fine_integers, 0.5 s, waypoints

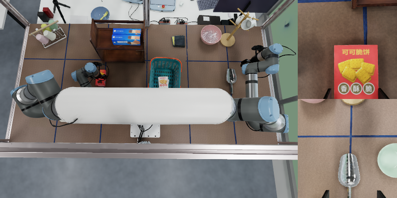R 445 -833 237, 2 13 -99, 0 -99 -13, 87. L 393 428 42, 5 2 -100, -3 -100 -2, 87. Camera -152 -17 1611, 22 -1 -98, 0 -100 1
44458,-83294,23728,-30137,-46,-377,8737,39293,42755,4166,-31169,450,-758,8735

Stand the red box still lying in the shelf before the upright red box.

44461,-83292,23730,-30137,-47,-377,8736,39658,42414,4480,-30637,362,6607,8780
